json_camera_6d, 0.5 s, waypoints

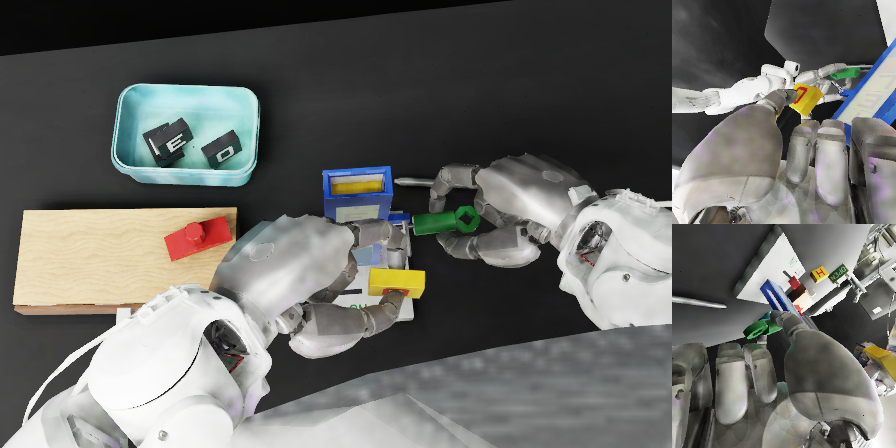R 111 1 798, -61 29 74, 8 95 -30, 15, tips -42 -84 194, -42 -109 196, -24 -79 96, -4 -83 91, 16 -88 80. L 52 49 634, 73 19 66, -4 -95 31, 13, tips -40 83 193, -41 105 194, -25 76 99, -5 79 94, 14 82 84. Camera 871, 0 -31 -95
{"right": {"position": [0.111, 0.001, 0.798], "rotation": [0.789, 0.123, 0.602, 0.084, 0.949, -0.305], "gripper": 0.015, "thumb": [-0.042, -0.084, 0.194], "index": [-0.042, -0.109, 0.196], "middle": [-0.024, -0.079, 0.096], "ring": [-0.004, -0.083, 0.091], "little": [0.016, -0.088, 0.080]}, "left": {"position": [0.052, 0.049, 0.634], "rotation": [-0.686, 0.252, 0.682, -0.038, -0.949, 0.313], "gripper": 0.013, "thumb": [-0.040, 0.083, 0.193], "index": [-0.041, 0.105, 0.194], "middle": [-0.025, 0.076, 0.099], "ring": [-0.005, 0.079, 0.094], "little": [0.014, 0.082, 0.084]}}

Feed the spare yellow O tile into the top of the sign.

{"right": {"position": [0.111, 0.002, 0.799], "rotation": [0.788, 0.124, 0.603, 0.085, 0.948, -0.306], "gripper": 0.010, "thumb": [-0.043, -0.083, 0.195], "index": [-0.042, -0.109, 0.196], "middle": [-0.024, -0.079, 0.096], "ring": [-0.004, -0.083, 0.091], "little": [0.016, -0.088, 0.080]}, "left": {"position": [0.019, -0.048, 0.618], "rotation": [-0.674, 0.298, 0.676, -0.108, -0.945, 0.309], "gripper": 0.008, "thumb": [-0.040, 0.083, 0.193], "index": [-0.041, 0.105, 0.194], "middle": [-0.025, 0.076, 0.099], "ring": [-0.005, 0.079, 0.094], "little": [0.014, 0.082, 0.084]}}
